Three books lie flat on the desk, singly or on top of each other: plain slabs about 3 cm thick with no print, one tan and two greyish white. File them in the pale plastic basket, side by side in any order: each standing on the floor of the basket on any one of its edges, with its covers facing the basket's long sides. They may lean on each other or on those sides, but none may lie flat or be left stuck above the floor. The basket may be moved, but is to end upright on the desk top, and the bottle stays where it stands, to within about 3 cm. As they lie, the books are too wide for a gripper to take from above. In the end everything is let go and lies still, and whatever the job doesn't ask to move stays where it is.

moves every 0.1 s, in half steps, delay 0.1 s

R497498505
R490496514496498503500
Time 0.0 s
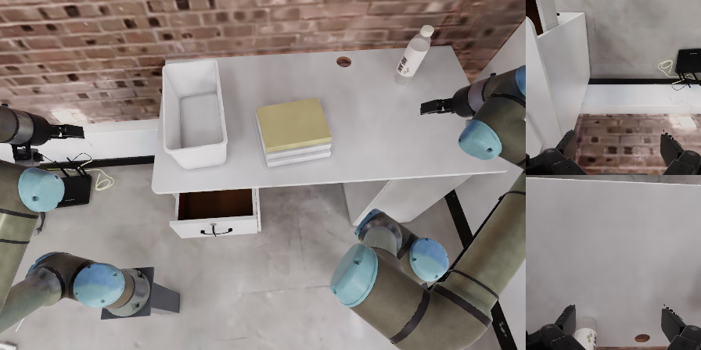C563 R622677389494587548400498491088 L361678370498588548400501495088

R478492531491498505500
R463490552485496508500
R444490571481496509500
R424496586479494509500
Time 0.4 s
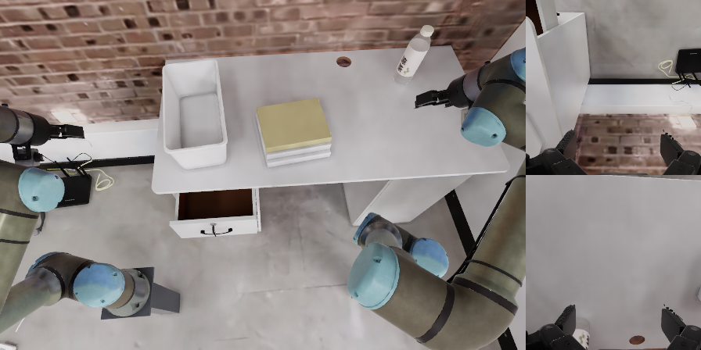C563 R616676397489590541401493490088 L361678370498588548400501495088

R401506599475494508500
R374518607472494504500
R346532611472492500500
R319548605473492496500
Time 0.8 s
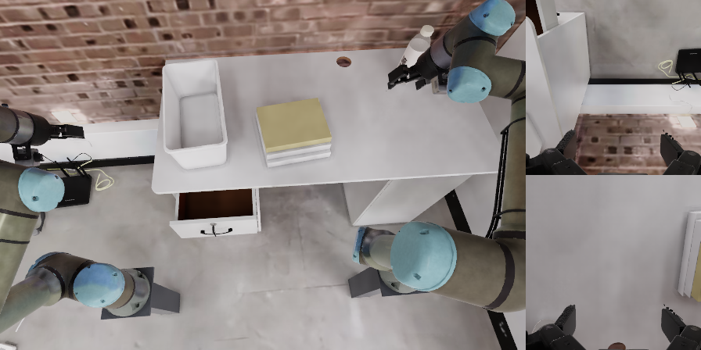C563 R594678416485596525402488487088 L361678370498588548400501495088

R296564595476492491500
R279574577478494489500
R271582554482494486500
R276586531486494486500
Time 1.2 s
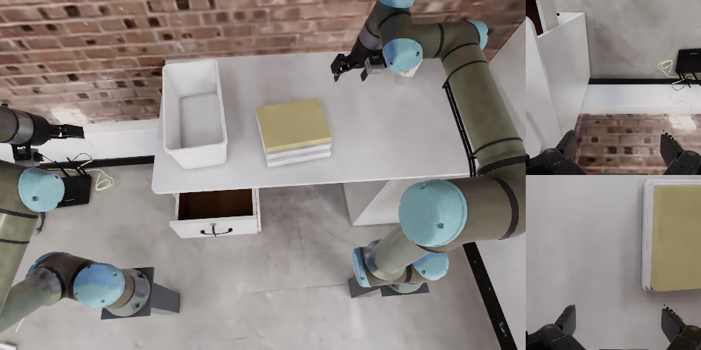C563 R556691431490599511402491485088 L361678370498588548400501495088

R293584510490494485500
R324576497494496487500
R365560489497498490500
R416540490497498494500
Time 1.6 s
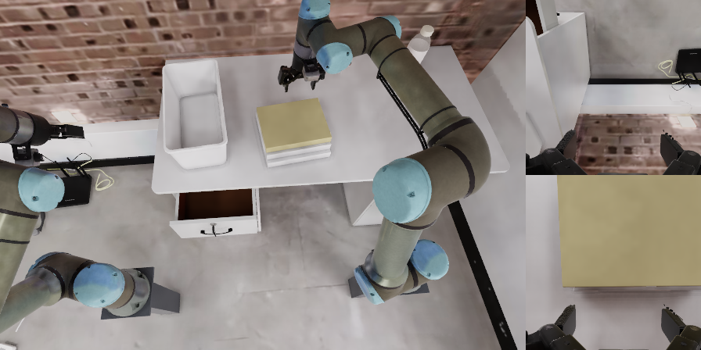C563 R523705431498600505402499482088 L361678370498588548400501495088

R463516495
R490504499
hold
hold
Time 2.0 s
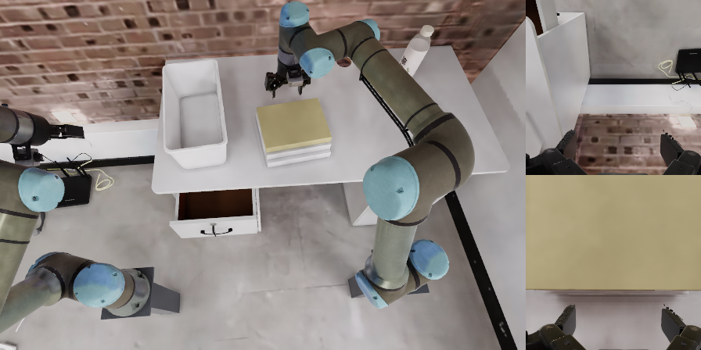C563 R518707430499600505402500481088 L361678370498588548400501495088

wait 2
L505500507
L523498531504500499500
L552498565508500501500
L589496598514502500500
L627498619516502500500
L668498627521502495500
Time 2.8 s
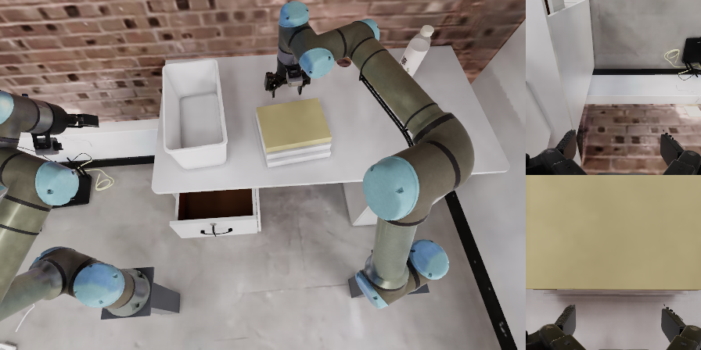C563 R518707430499600505402500481088 L372678383498585553400501495088

L708500625525502492500
L748502609528504486500
L781508584528504482500
L806508548529506476500
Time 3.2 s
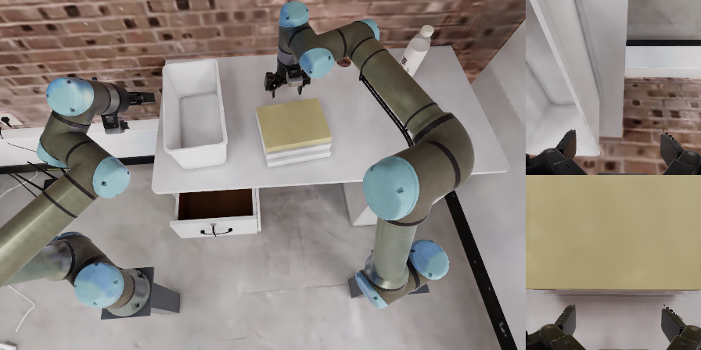C563 R518707430499600505402500481088 L417678406506574567400510498088

L703506519518504483500
L707508490517504479500
L729512463518504473500
L707512462515506476500
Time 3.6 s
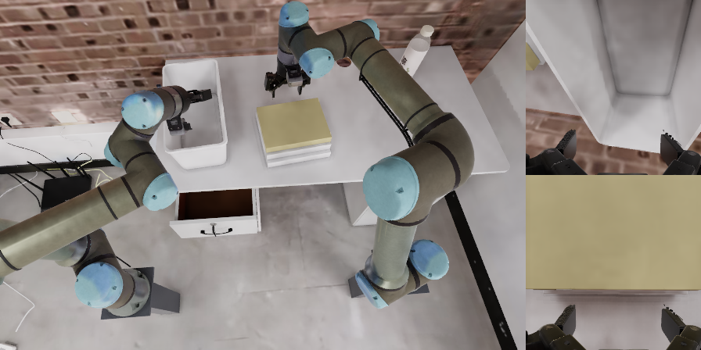C563 R518707430499600505402500481088 L460679406518563576403524503088

L687514440513506476500
L692518417510506472500
L749522375513508462500
L706520371509508464500
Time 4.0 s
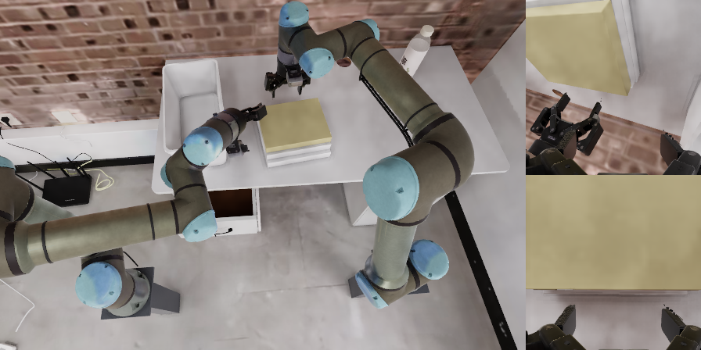C563 R518707430499600505402500481088 L497682391532552579409541510088

L662520379506508469500
L615518400505506477500
L568512438502504486500
L530506471501502494500
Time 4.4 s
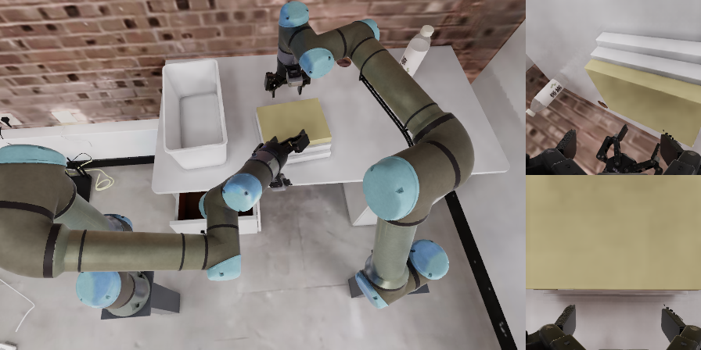C563 R518707430499600505402500481088 L521685372543543579417554515088

L507504495
hold
hold
hold
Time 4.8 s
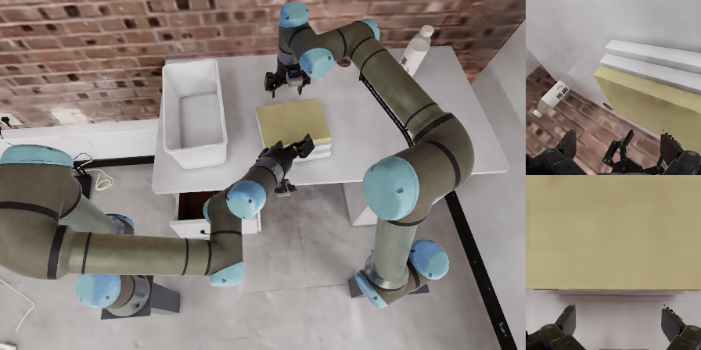C563 R518707430499600505402500481088 L522685372543543579418555515088

R500504500 L504512497498496488500
R500510500 L505522495495490477500
R500518502 L507530493493488467500
R500526500 L507530493493488465500
R500528500 L507530493493488465500
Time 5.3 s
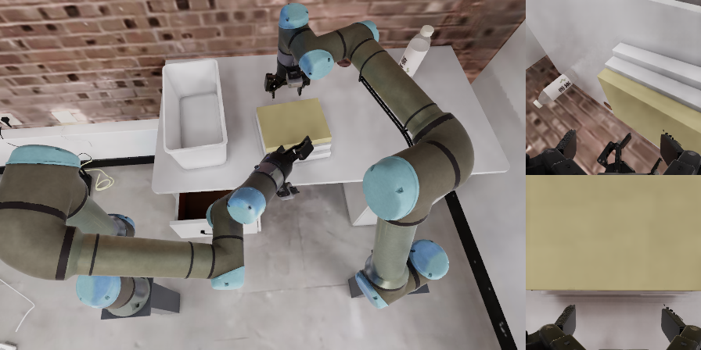C563 R518709430499600505402500481088 L523689371545539580426567509088

R500528500 L507528493493486467500
R500528500 L505528493493488467500
R500528500 L507530493493488467500
R501522494 L505530493493488465500
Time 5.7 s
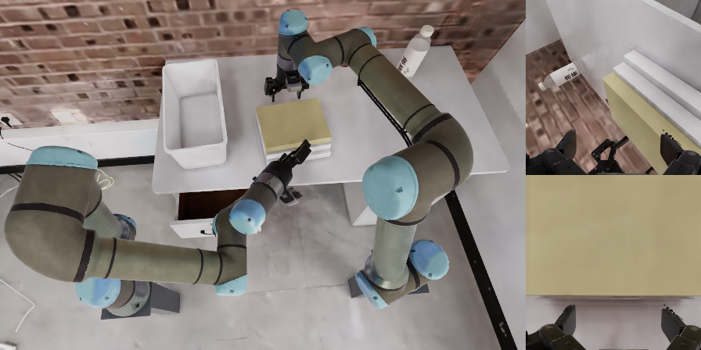C563 R518714431499600505402500481088 L524695370547532582444583500088

R503516490 L507530493493488467500
R505508479 L505530493493488467500
R506500475 L507530493493488467500
R508498473502502500500 L507530493493486465500
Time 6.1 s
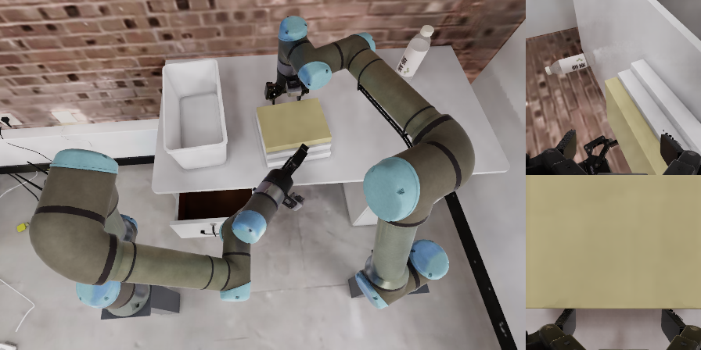C563 R518716428499600504402500481088 L525700368546526585464593492088

R508498475502504500500 L507528493495488466500
R508498473500506500500 L505530493493488467500
R508498475 L507526495493488467500
R505498481 L506518497495492477500
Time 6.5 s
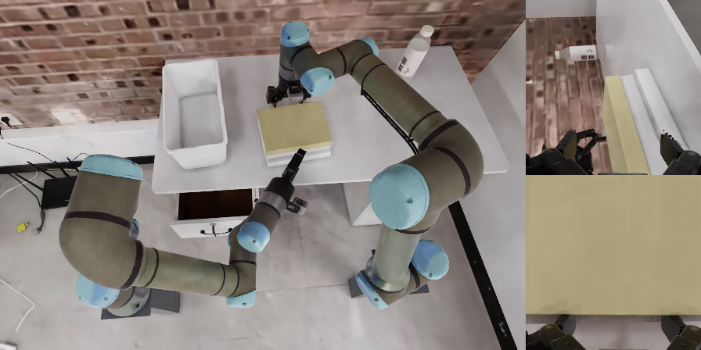C563 R520716423499600505401500484088 L526706367544520587485598486088

R505498481500502500500 L506516499497492478500
R505498479500504500500 L504516501497492478500
R505498481 L504516501497494482500
R504498485 L503508508499496490500
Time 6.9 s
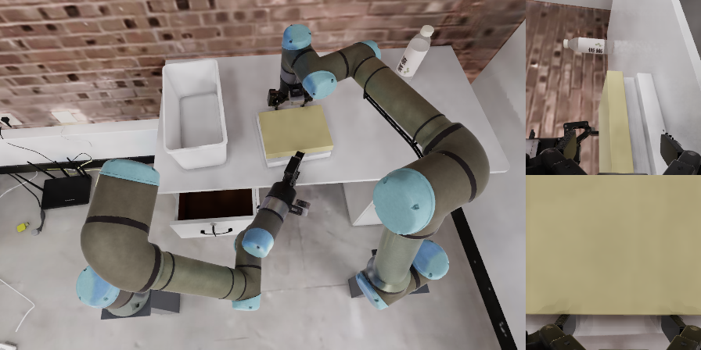C563 R521716421499600505401500486088 L527708367543516589497599484088

R504498485500502500500 L504504514
R505498481 L505504520499498496500
R504498487500504500500 L502502514
R504500489 L502502512
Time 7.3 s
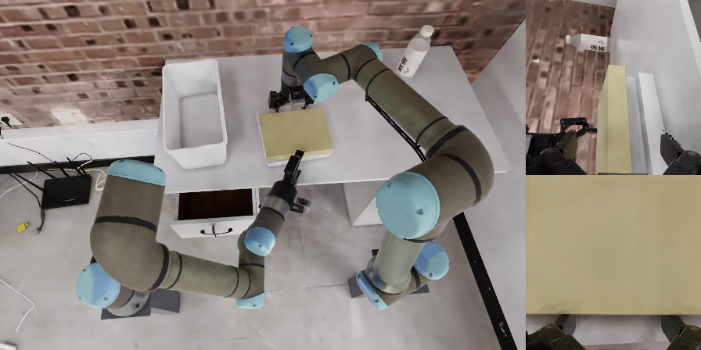C563 R521716418500600504401500487088 L528709370542515589501599483088

R503500490 L502500512
R504500487 L502500514
R502498488502502500500 L502500512
R503498490 L501502510
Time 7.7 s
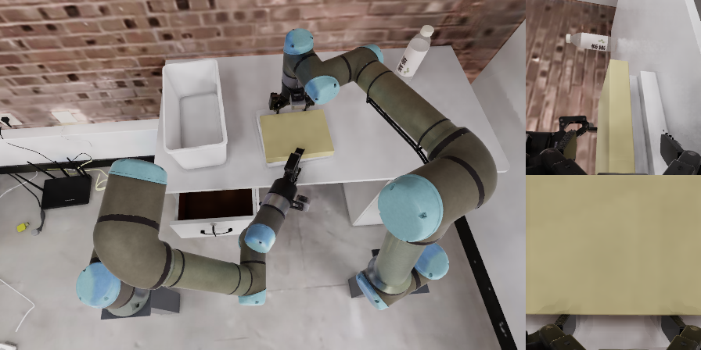C563 R522716417500600505401500488088 L528710372542515589501599483088

R501498492 L503500508
R503498493 L503500508
R503498492 L501500508
R503498490500502500500 L501500508
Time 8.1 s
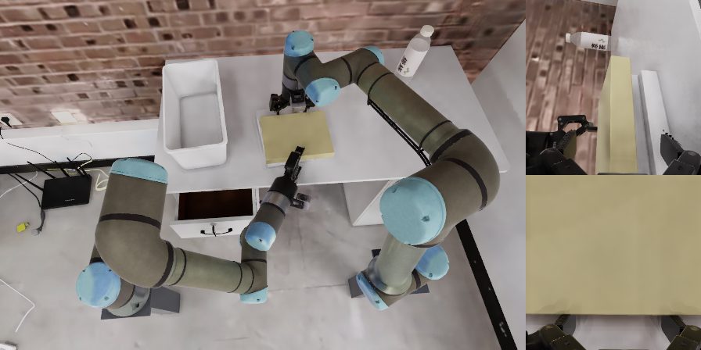C563 R522716415500600505401500489088 L528710373542515589501599483088

R501498492 L501500508
R501500492 L503500508
R503500493 L501500508
R503500493 L501498506
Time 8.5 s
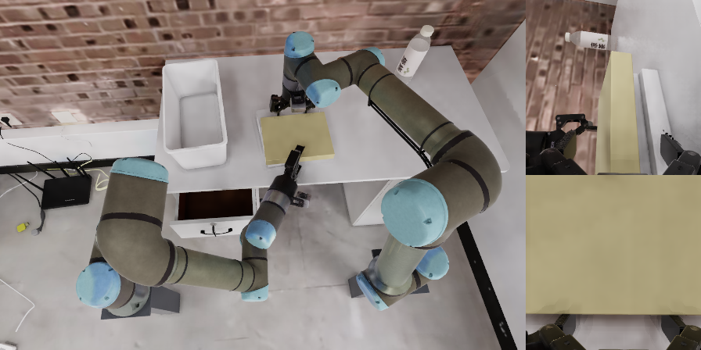C563 R522716414500600505401501490088 L528710374542515589501599483088

R503498493 L501500506
R501498494 L501500506
R501498494500502502500 L501500506
R501500494
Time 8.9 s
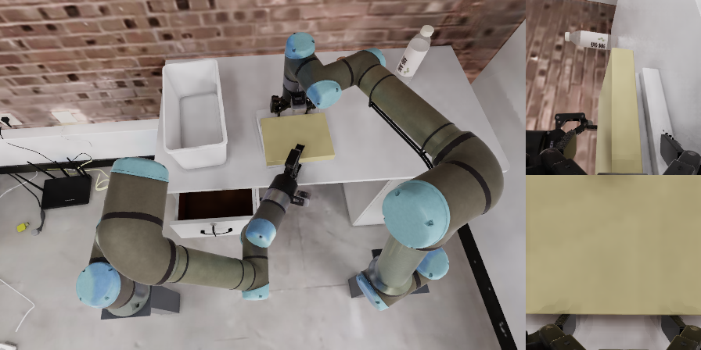C563 R523716413500600505401500490088 L528710375542515589501599483088

R503500492
R503500493
R503498493
R503498493
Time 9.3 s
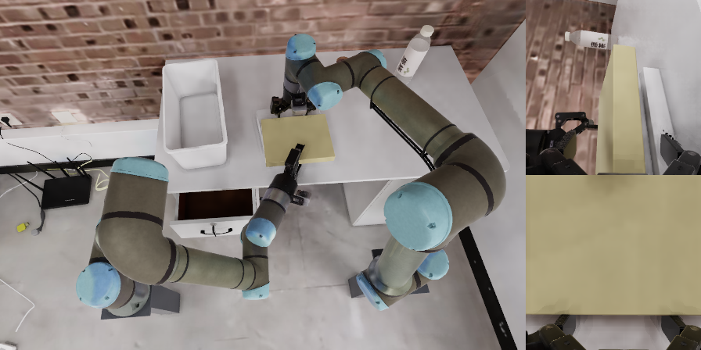C563 R523716412499600505400500490088 L528710376542515589501599483088

R503498495
hold
hold
hold
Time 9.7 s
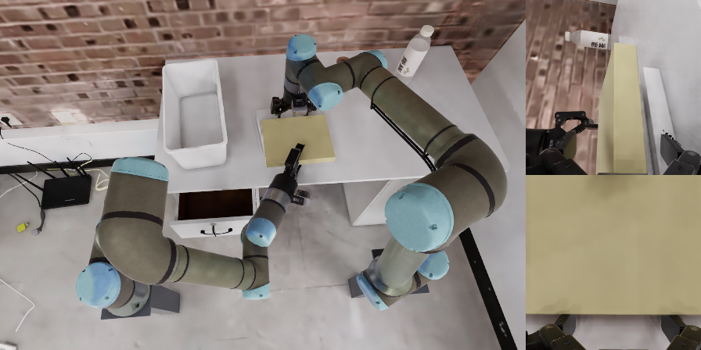C563 R523716412499600505400500490088 L528710376542515589501599483088

R501490506 L500490500500500498460
R500482512 L500480500500500498460
R498472516 L500474500498500500460
R498472512 L500472500498500500460
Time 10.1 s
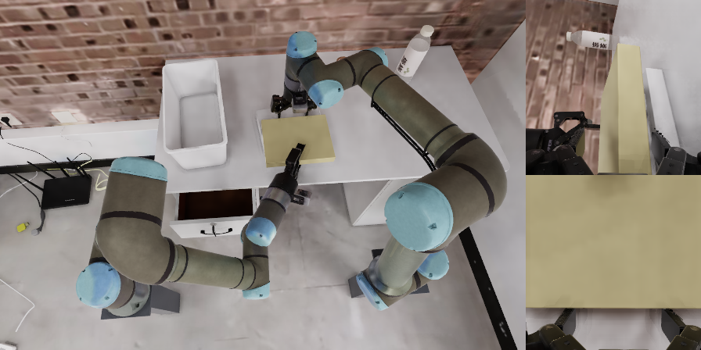C563 R523713413499600505400500490088 L529708376542515589501599483057

R499468508 L500470500500500500460
R501468504 L500468500502500498460
R500468502 L498464500500500498468
R500468502 L498462500500500498471
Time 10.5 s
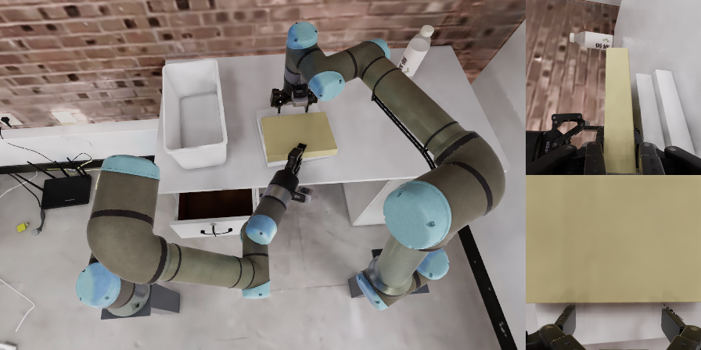C563 R523709414499600505400500490088 L529704376542515589501599483029

R500478502 L498472500500500498471
R500490502 L500486500500500500471
L498494500
L498494500
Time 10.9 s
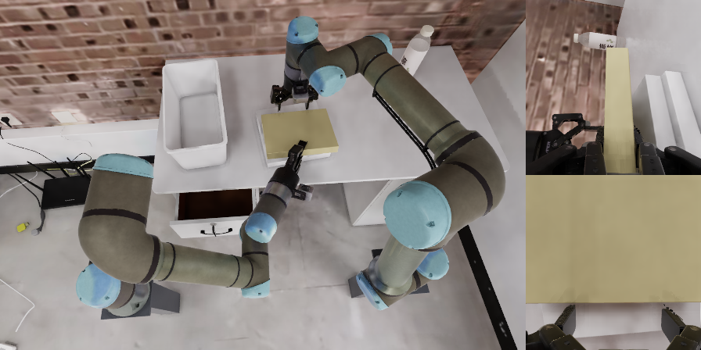C563 R523705414499600505400500490088 L529701376542515589501598483029

L498494500
L498496500
hold
R492506529500498500500
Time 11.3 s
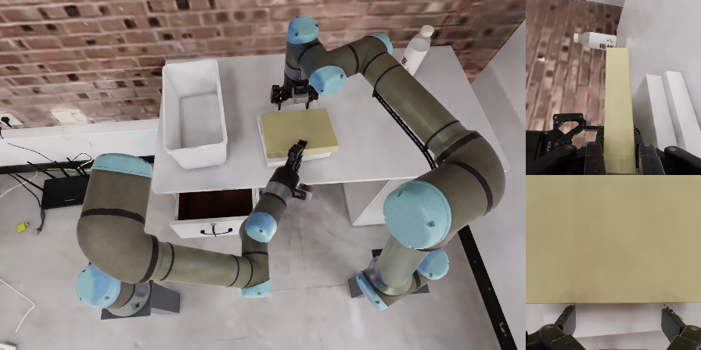C563 R523705414499600505400500490088 L529700376542515589501598482029

R473526595500490500500
R458552654500484500500
R463558645498484498500
R481538578498492498500
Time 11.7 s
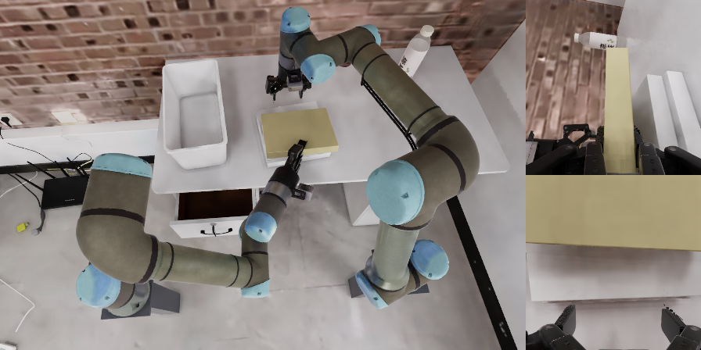C563 R517712435499600506401500483088 L529700376542515589501598482029

R495514521
R500504498
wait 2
L502498500
L506492501498500498490
L512484502495500497490
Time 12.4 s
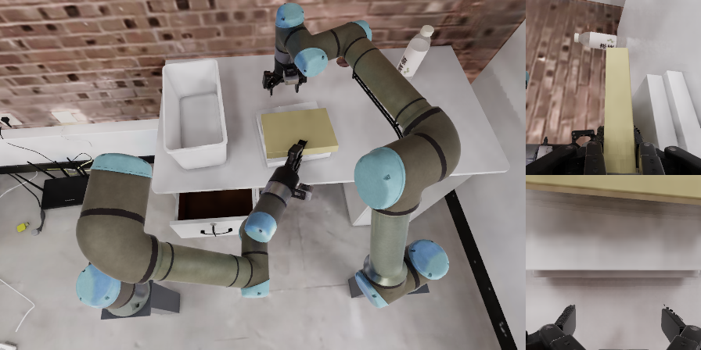C563 R516713438499600505402500482088 L529700376542516589501598482029

L519474505491502495490
L523468507489504496490
L526460510485504496490
L528454510483504494490
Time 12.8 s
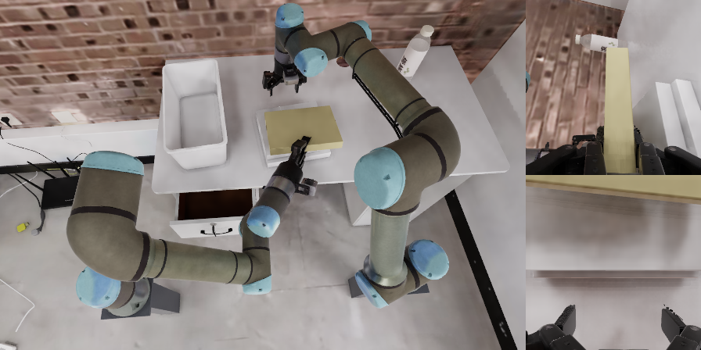C563 R516713438499600505402500482088 L532695377544520587503597476029

L524448511481504493490
L520444511478504491490
L514440512475502492490
L508436511473500492490
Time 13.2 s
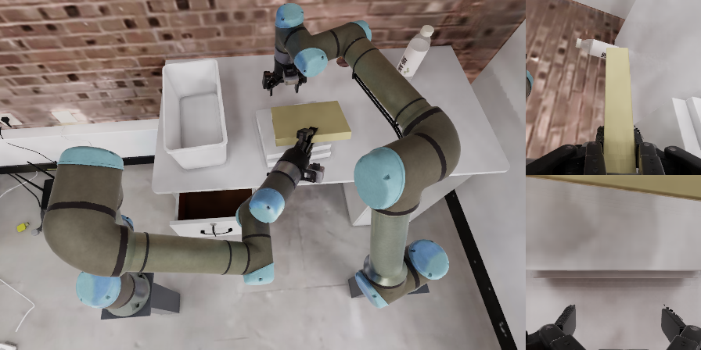C563 R516713438499600505402500482088 L536685379547530583507593463029

L497434508469498492490
L487432506469498492490
L474432504466496491490
L464434499466494491490
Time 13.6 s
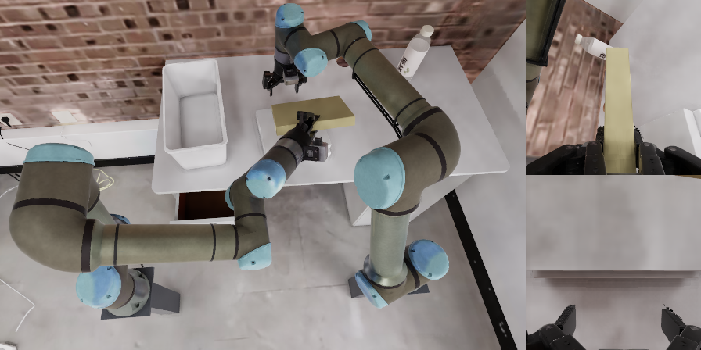C563 R516713438499600505402500482088 L535675380548542577511584448029

L453434497465490493490
L442436492463490493490
L433438487465488493490
L425442483465488493490
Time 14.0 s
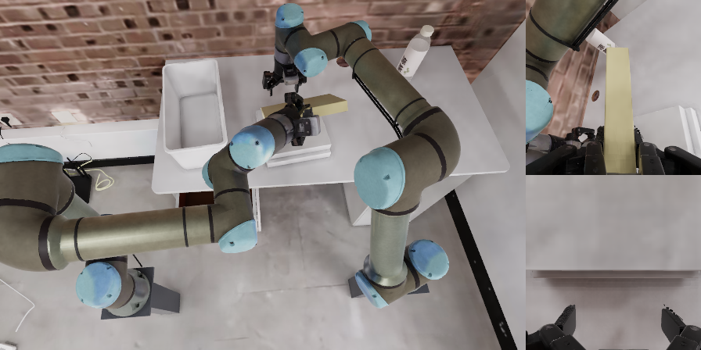C563 R516713438499600505402500482088 L524662379545558568519568429029

L420444479467486497490
L416448478467486497490
L418454476471484496490
L420460475473484496490
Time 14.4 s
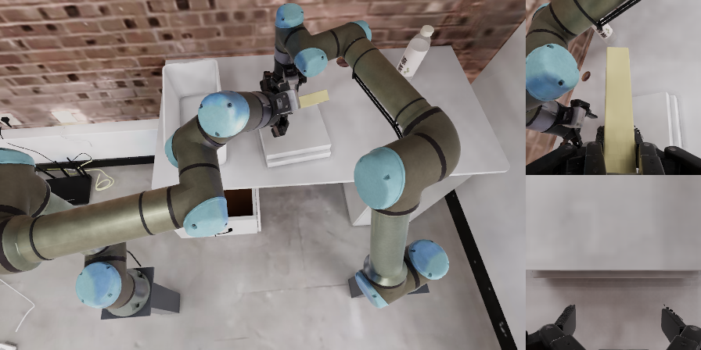C563 R516713438499600505402500482088 L511654376541569560526554420029

L426466476475486498490
L434470477480488499490
L446476480484490498490
L459482484488492500490
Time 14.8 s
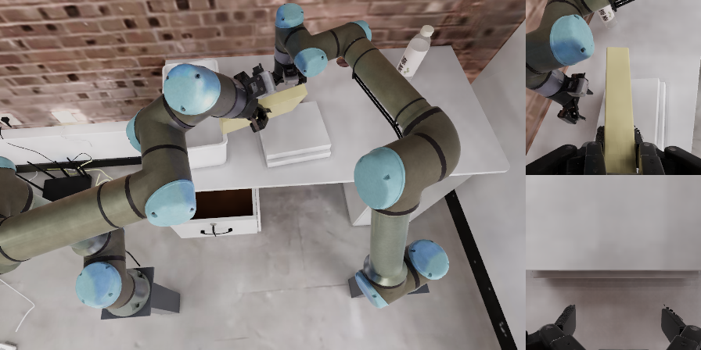C563 R516713438499600505402500482088 L497648371537577552535540415029

L474490490492496499490
L489494496
hold
hold
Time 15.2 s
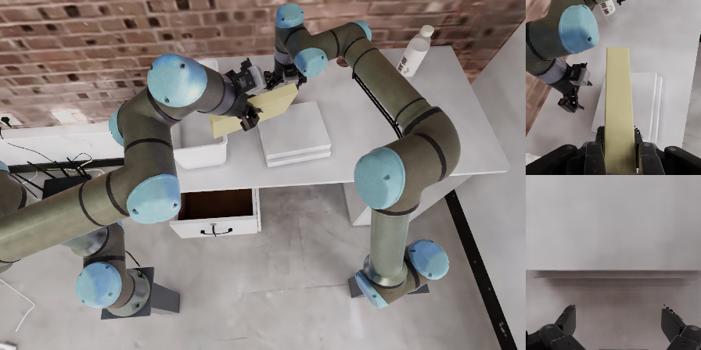C563 R516713438499600505402500482088 L493646370536579550537537415029

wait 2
L497502507500496500490
L483502523495486497490
L462500546491470493490
L439500568486456490490
L419500583486442486490
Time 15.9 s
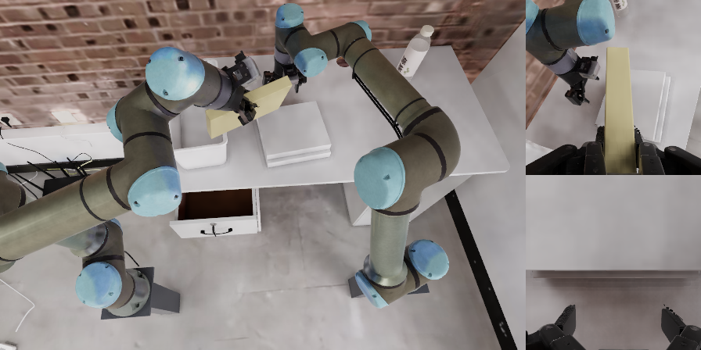C563 R516713438499600505402500482088 L488646377531580551551532420029

L402500593484432484490
L389498597483424480490
L377498597483420480490
L368500590487420480490
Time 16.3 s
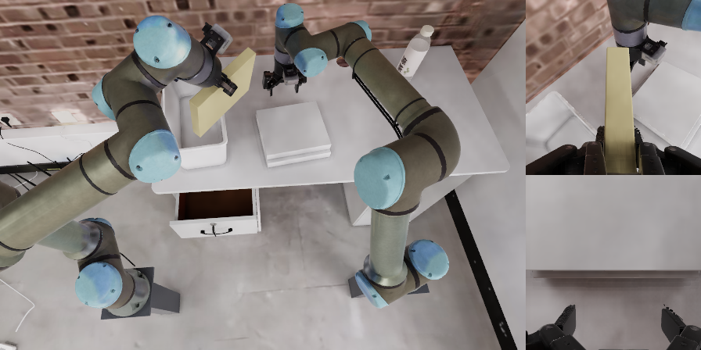C563 R516713438499600505402500482088 L468646394516583554584517449029

L366500582489420479490
L373500571491426481490
L383500559491432483490
L399500545494442485490
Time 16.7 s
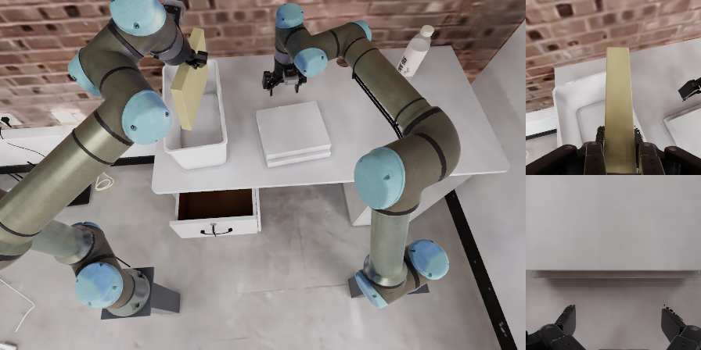C563 R516713438499600505402500482088 L447646406503585553599505488029

L422500534496456488490
L452500519499472492490
L479500509500488498490
L494500503
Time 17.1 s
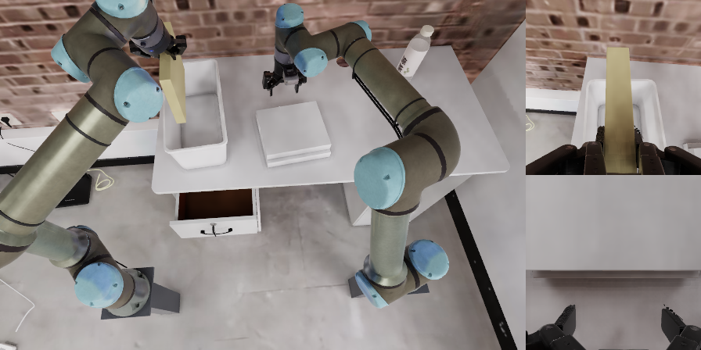C563 R516713438499600505402500482088 L434646411495586551599498514029

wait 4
L500512502
L503542506
L501586510
L497620508
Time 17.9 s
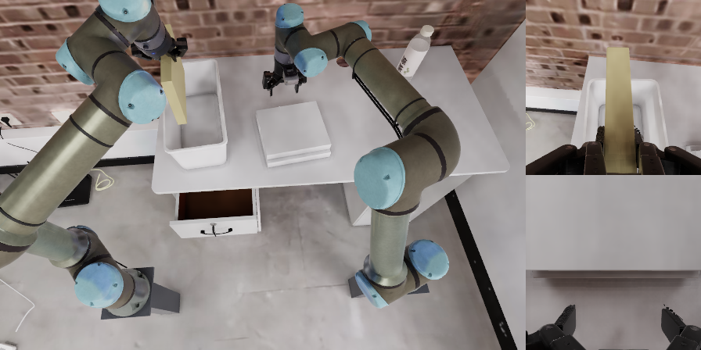C563 R516713438499600505402500482088 L434652413494586551599498514029

L491644505502500500490
L484652498
L476644491
L474618488
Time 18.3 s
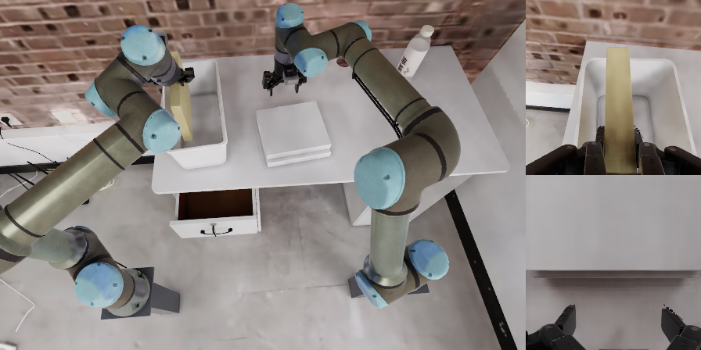C563 R516713438499600505402500482088 L432676413494586551599498514029

L482578488502500500490
L491536495
L498508498
hold
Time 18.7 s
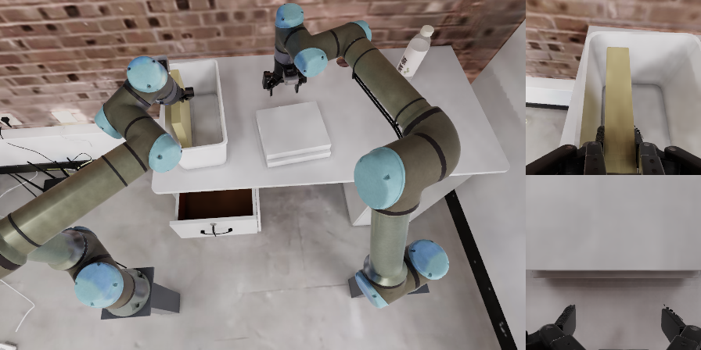C563 R516713438499600505402500482088 L430689412494585552599498514029

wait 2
L500504500
L500512500
L500512500500500500514
L500510500500500500514
L500504500500500500514
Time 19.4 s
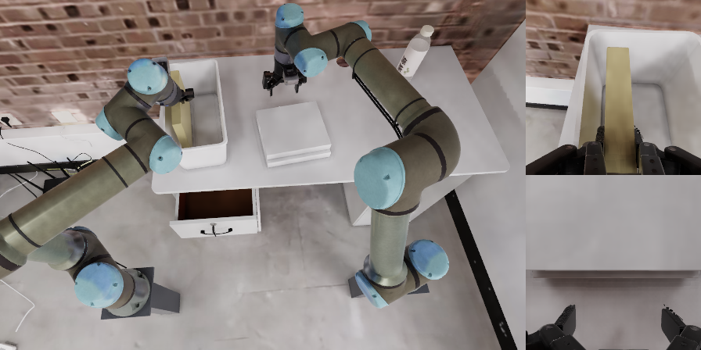C563 R516713438499600505402500482088 L430690412494585552599498514034

L500504498500500500509
L500490498
L500478498
L500468500
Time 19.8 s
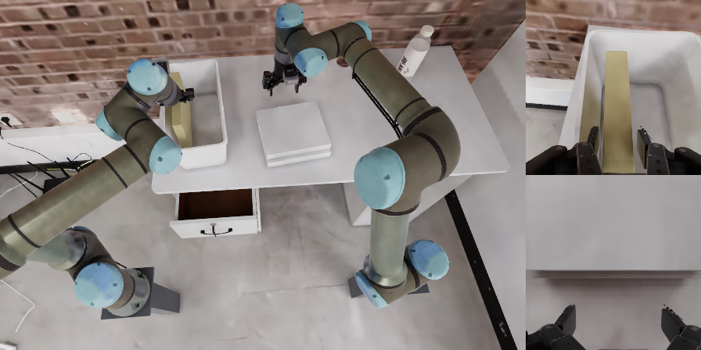C563 R516713438499600505402500482088 L430689412494585553599498514043

L500468500
L500470500
L500470500
L500468500
